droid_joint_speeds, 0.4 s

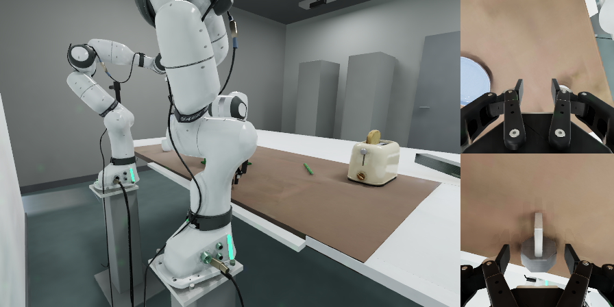R joints 20 -23 19 -164 13 127 6, 204 -228 20, -24 -9 -97, 39 -92 -1, 74. L joints -35 -43 21 -139 14 98 99, 345 403 270, 0 0 -100, -90 43 0, 43. Camera -346 -914 327, 62 75 -22, 77 -64 0

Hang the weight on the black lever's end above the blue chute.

[0.00, -0.01, 0.00, -0.01, 0.00, 0.00, 0.01, 0.64, 0.00, 0.00, 0.00, 0.00, 0.00, 0.00, 0.00, 0.50]
